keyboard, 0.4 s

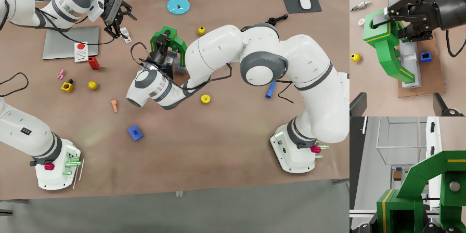R -42 828 760, 37 0 93, 1 100 0, 55. L -199 792 778, 60 80 2, -43 34 -84, 88. Camera 1057, -1 91 41, 100 1 0

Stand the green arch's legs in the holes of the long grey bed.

R> r3 z13
